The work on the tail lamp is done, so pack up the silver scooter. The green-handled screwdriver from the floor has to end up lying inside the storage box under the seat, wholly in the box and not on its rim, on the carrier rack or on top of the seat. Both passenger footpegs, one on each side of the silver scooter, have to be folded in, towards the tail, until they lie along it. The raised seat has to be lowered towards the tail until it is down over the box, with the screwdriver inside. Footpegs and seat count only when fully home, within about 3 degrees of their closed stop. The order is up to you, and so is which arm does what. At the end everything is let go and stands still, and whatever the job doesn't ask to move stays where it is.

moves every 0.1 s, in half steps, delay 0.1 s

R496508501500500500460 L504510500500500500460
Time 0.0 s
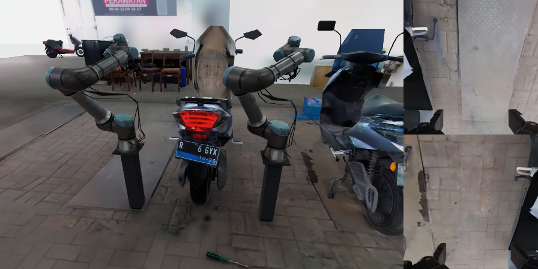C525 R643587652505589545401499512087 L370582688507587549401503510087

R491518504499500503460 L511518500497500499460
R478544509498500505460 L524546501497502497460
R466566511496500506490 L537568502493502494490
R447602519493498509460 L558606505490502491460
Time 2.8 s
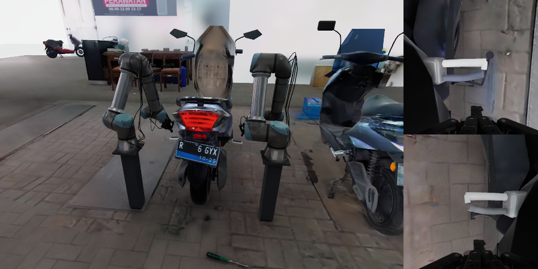C525 R583702674465591521408463512000 L435702693539592511408537512000

hold
hold
hold
hold
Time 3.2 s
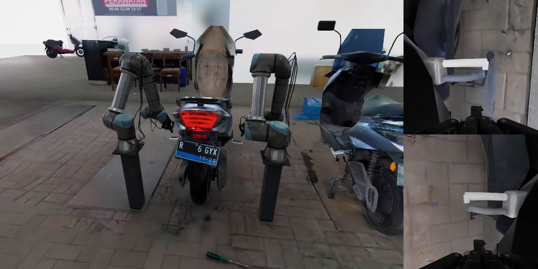C525 R582702674465591521408462512000 L436702693539592511408537512000

hold
R499506498 L501506497
R496514495 L504514494
R486534486 L510532483
R479552478 L515548473
R476558460 L511554457
R477558447 L505552442
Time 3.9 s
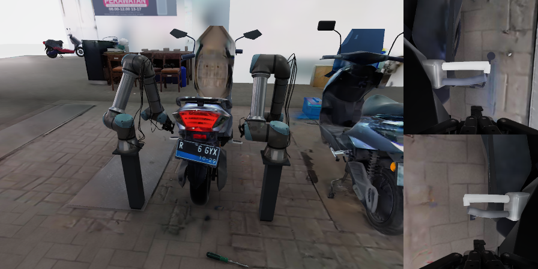C525 R580706672465591521408462512000 L437706691539591511408538512000

R483544429 L496540429
R489530416 L487528417
R487518408 L486516411
R486510404 L489508406
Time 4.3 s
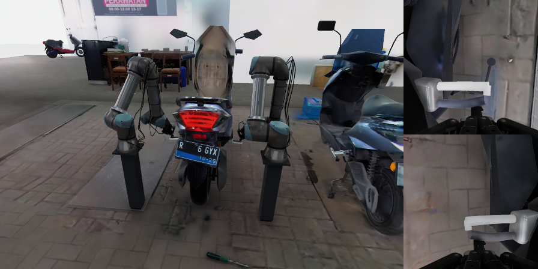C525 R578711664465591521408462512000 L437711682539591511408538512000

R476506406 L501504405
R467502410 L510502406
R458502420 L520502415
R451500429 L528500424
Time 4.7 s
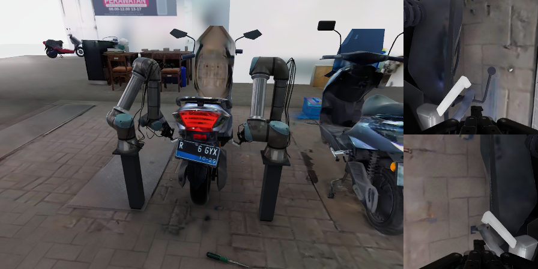C525 R576712655465591521408462512000 L437711672539592511408538512000

R455500447 L529500441
R460500460 L525500456
R470500473 L520500469
R477502481 L515500479
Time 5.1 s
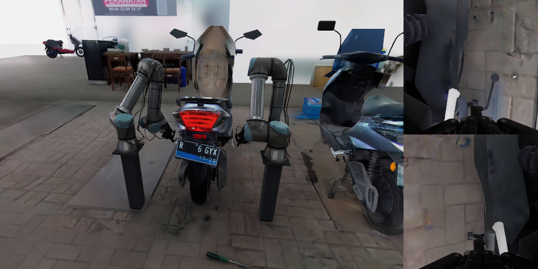C525 R570712648465591521408462512000 L441711664539592511408538512000

R484502487 L512502487
R490502491 L507502491
R493500494 L504502494
R496500495 L503500497
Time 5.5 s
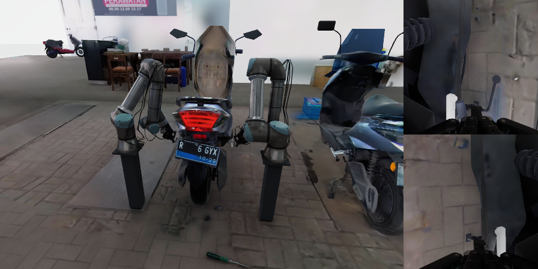C525 R568712646465591521408462512000 L442711662538592511408537511000

R499500496 L504500499
L504498499
L504498499
L504498499
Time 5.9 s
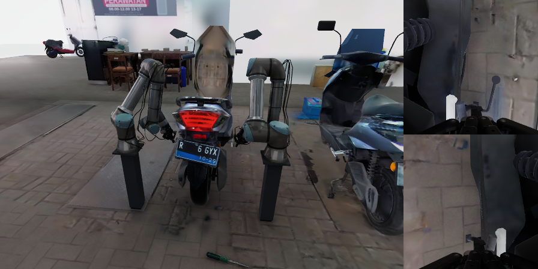C525 R568712646465591521408462512000 L442712662538592511408537511000

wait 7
R504498499 L498496501
R508498499 L492494501
R516490492497498499500 L475482508
R523482487495496498500 L459468512
R528468474491494495500 L440446522
R533456463488492492500 L425424527
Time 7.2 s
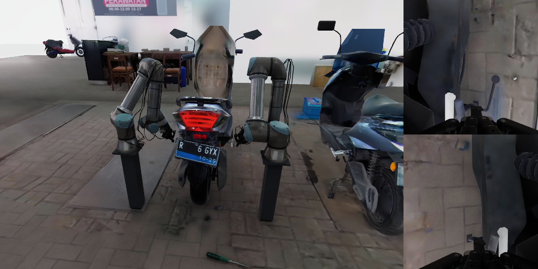C525 R570710645466592520408463512000 L439709663539592511408537512000

R533436446486488486500 L416400537
R532420434484486482500 L412382543
R527402416484482476500 L416382544
R524386402485480472500 L424386541
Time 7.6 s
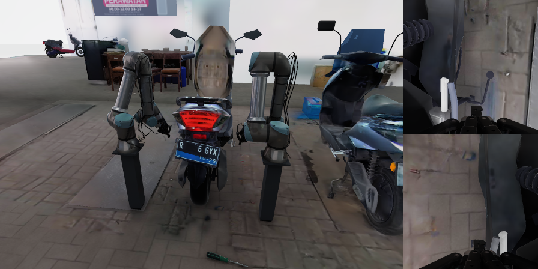C525 R574702639471595513405469509000 L429697668538592511408537512000

R517374384489476466500 L440408532
R513362370492474464500 L454430525
R509358354500470461500 L470454516
R503356340504466460500 L482472509
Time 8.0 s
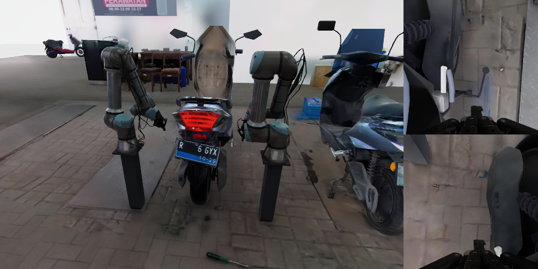C525 R576687625483598506401483501000 L423686671539592511408537512000

R497366323511464461500 L491486506
R492378310513460463500 L494492502
R485400298515456468500 L498496501
R480420291515454473500
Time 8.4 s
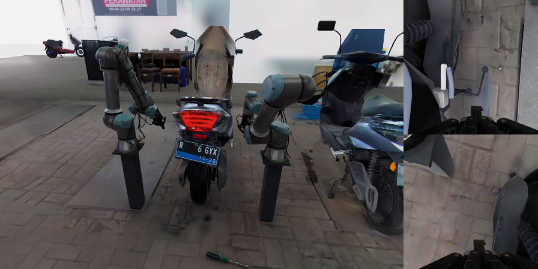C525 R575671604498600508401499484000 L421685672539592511408537512000

R475448290513450478500
R472470292510448483500
R467498296507446486500
R465518301505444490500
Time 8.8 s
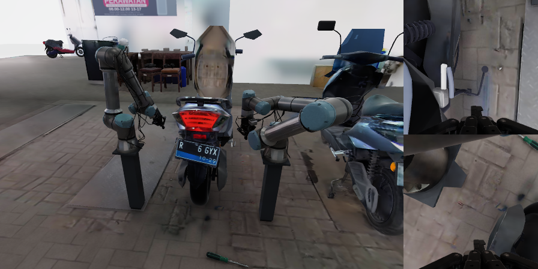C525 R571665579505599513407509464000 L421685672539592511408537512000

R462544304503444490500
R456564307502444493500
R454588307502444495500
R452608308502446495500
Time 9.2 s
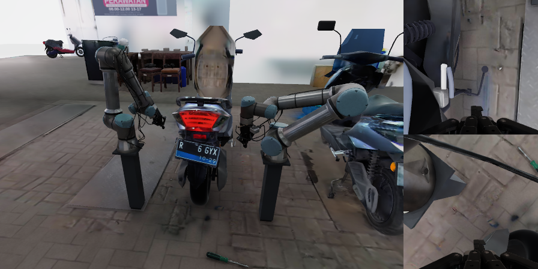C525 R566669559505599515417513446000 L421685672539592511408537512000

R453630314504448499500
R454646318503450501500
R455662326504454505500
R456674335505456507500
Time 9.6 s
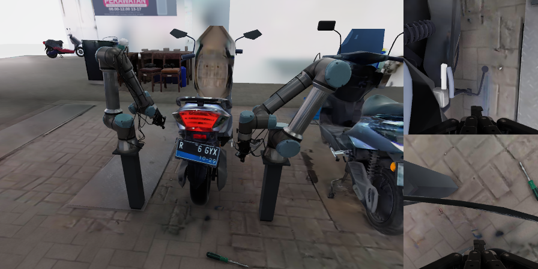C525 R558686534502598517433514428000 L421685672539592511408537512000

R454684344506460509500
R448690353506462510500
R444696363507466512500
R440702371508466514500
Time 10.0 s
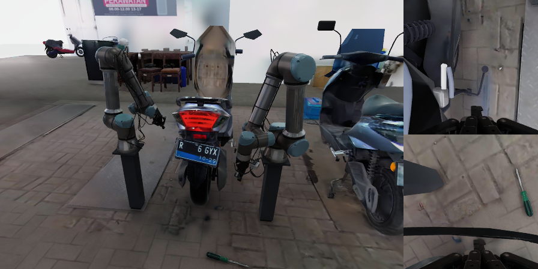C525 R552707516495598520445514417000 L421685672539592511408537512000

R433704378508470514500
R426706383508470514500
R416706389504474511500
R409706394504476509500
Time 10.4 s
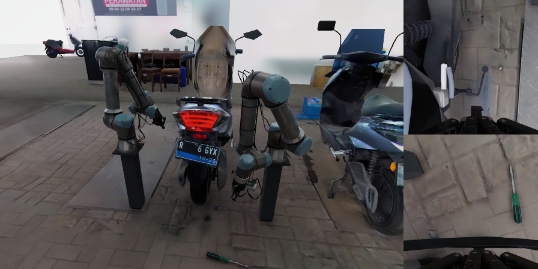C525 R544728503488597521454514412000 L421685672539592511408537512000

R401704401497478503500
R394704406491478499500
R393694415484482493500
R393686424479484489500
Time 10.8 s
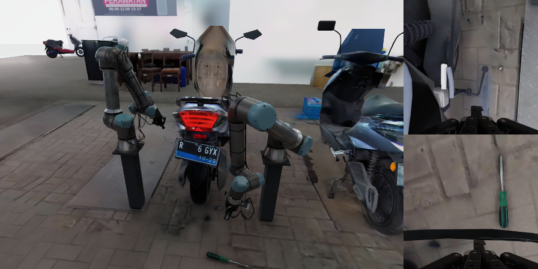C525 R530755489484597518464511408000 L421685672539592511408537512000

R403662439477488485500
R412640451475490486500
R433606466480492487500
R447580476482494488500
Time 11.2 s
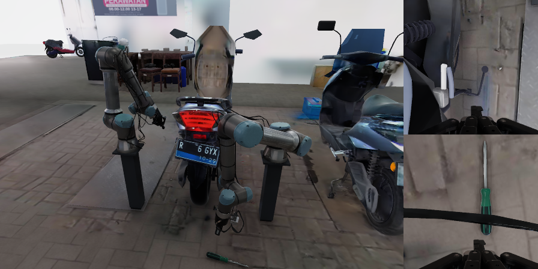C525 R519773482488599508469504405000 L421685672539592511408537512000

R466552485488496492500
R482532492491498495500
R492518497
R497510499
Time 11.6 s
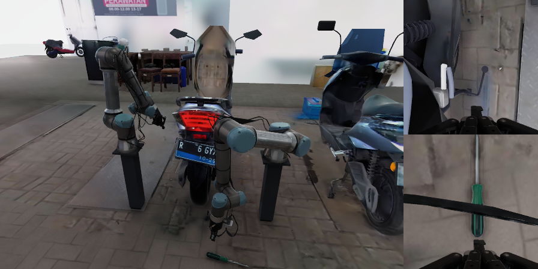C525 R515779480491600503470500405000 L421685672539592511408537512000

R500506500
R500504500
hold
hold
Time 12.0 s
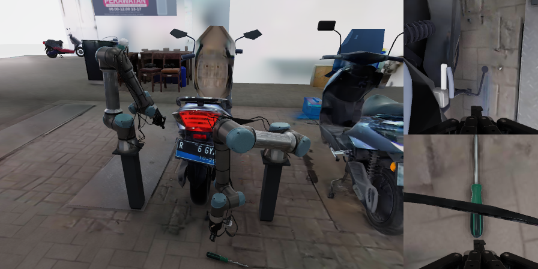C525 R514780480492600502470500405000 L421685672539592511408537512000

hold
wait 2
R504506499500500500540
R505514496499500498540
R510536494499498496540
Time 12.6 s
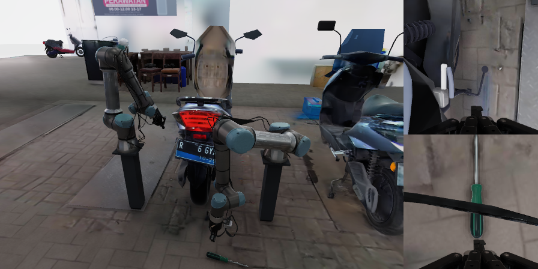C525 R515780480492600502470500405000 L421685672539592511408537512000

R517556489498498494540
R523578487498498490540
R528594485497498488540
R530604484497498488540
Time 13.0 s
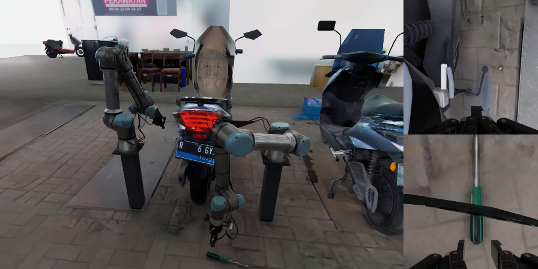C525 R516787479494600502471500404040 L421685672539592511408537512000

R531608486497498488540
R525600488496500491535
R522592489497500493520
R515572494499500496508
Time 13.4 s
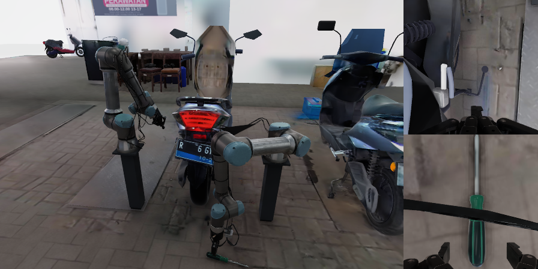C525 R520800478499600500471500404080 L421685672539592511408537512000

R509554496499500498507
R506534498
R504520499
R501510497
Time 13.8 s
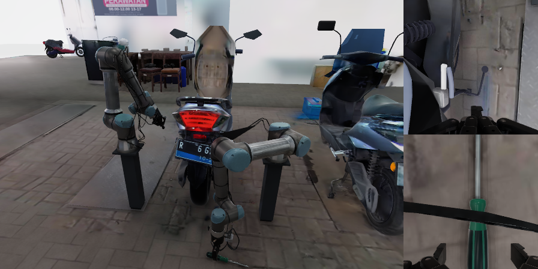C525 R521806477500600500471500404087 L421685672539592511408537512000

R501506497
hold
hold
hold
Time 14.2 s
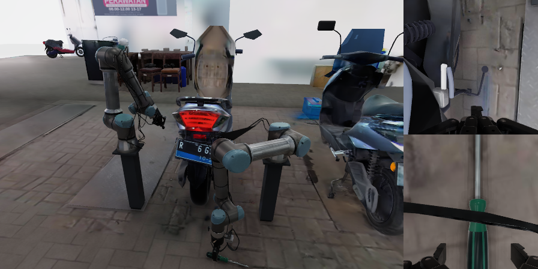C525 R521807477500600500471500404087 L421685672539592511408537512000

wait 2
R500518500499500498460
R501536502499500498460
R501540502500500500460
R501538502
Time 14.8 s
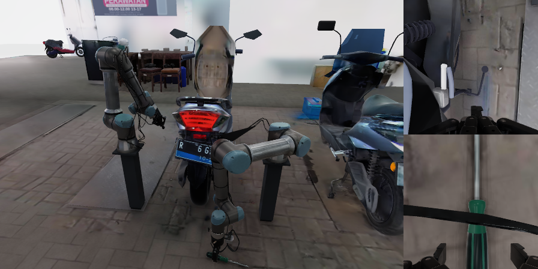C525 R521809477500600500471500404073 L421685672539592511408537512000

R499526503500500500460
R498516501500500500460
R498508501500500500460
R498504501500500500460
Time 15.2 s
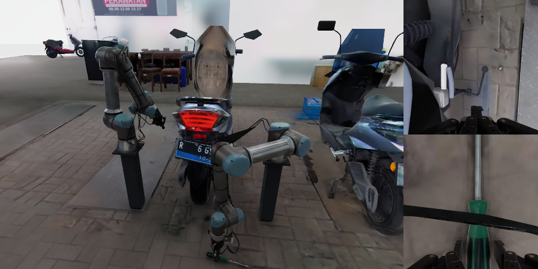C525 R521812477500600500471500404035 L421685672539592511408537512000

R499502503500500500465
R499502503500500500466
R499500503500500500466
R499494503500500500466 L500500500500500500540
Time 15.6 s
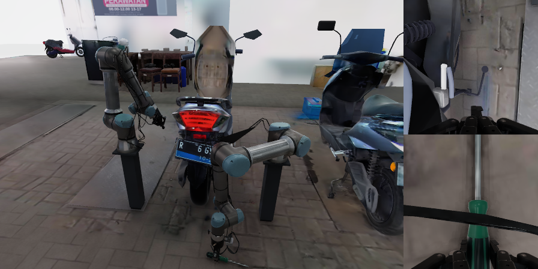C525 R521812477500600500471500404033 L421685672539592511408537512000

R499486503 L500500500500500500540
R503464503503500501490 L500500500500500500540
R507442506 L500500500500500500540
R514404509507504502490 L500500500500500500540
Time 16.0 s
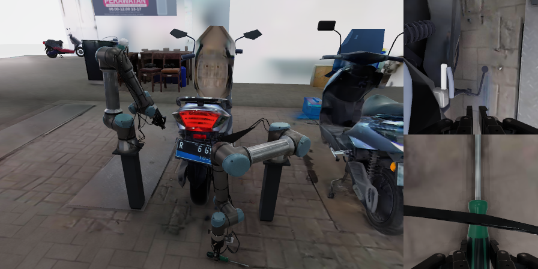C525 R521810477500600500471500404033 L421685672539592511408537512026

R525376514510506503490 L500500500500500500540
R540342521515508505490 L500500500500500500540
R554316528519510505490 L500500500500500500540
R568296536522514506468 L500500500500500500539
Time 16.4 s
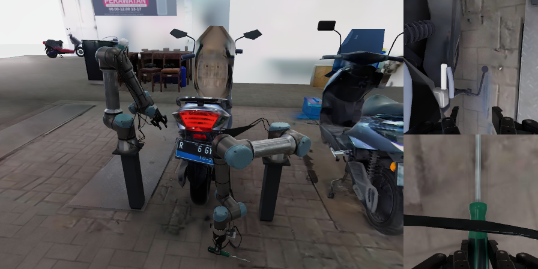C525 R525795479499600505469504405025 L421685672539592511408537512061

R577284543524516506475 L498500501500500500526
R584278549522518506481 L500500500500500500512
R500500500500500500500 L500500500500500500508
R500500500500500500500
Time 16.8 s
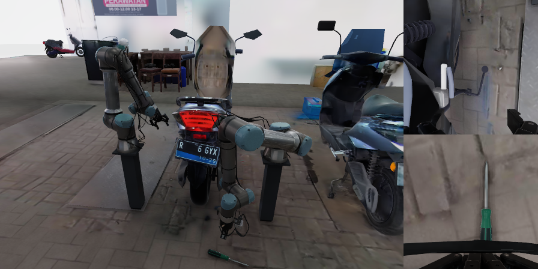C525 R533771483498599514463512408000 L421685672539592511408537512087

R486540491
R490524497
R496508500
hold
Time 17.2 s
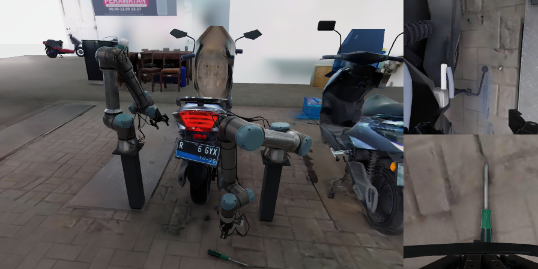C525 R532776482498599512464510407000 L421685672539592511408537512087

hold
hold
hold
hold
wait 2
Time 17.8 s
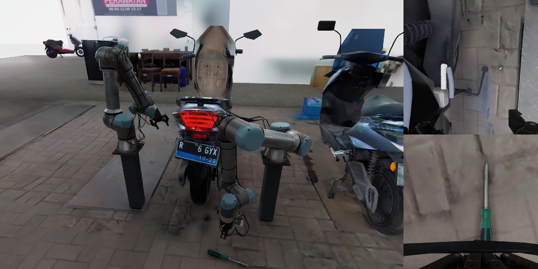C525 R531776482498599512464510407000 L421685672539592511408537512087

hold
R497508499498500501540
R496518500497500499540
R487542499495500498540
R478564498491500499540
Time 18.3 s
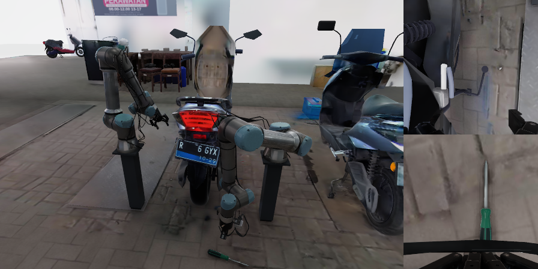C525 R531777482498599511464510407007 L421685672539592511408537512087

R468588495488500498540
R462608496486498497540
R459616495484498498540
R460622496484498498540
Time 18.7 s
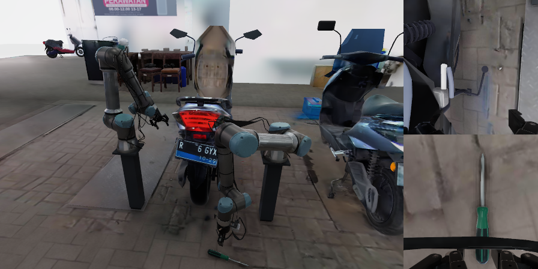C525 R527788482499600506464505407052 L421685672539592511408537512087

R467612498486498497535
R473602498490500497520
R482578498493500498508
R491558499497500499507
